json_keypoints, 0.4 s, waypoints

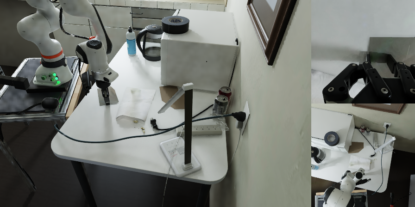R 297 -210 13, 0 4 -100, -19 98 4, 39. Camera 497 -1176 795, 5 76 -64, 100 -7 0
{"arm": {"points": [296.7, -214.2, 132.6, 303.0, -238.6, 11.6, 291.5, -180.5, 13.8]}}

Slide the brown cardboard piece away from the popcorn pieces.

{"arm": {"points": [288.4, -187.7, 129.6, 291.6, -212.4, 8.5, 283.9, -153.3, 10.9]}}
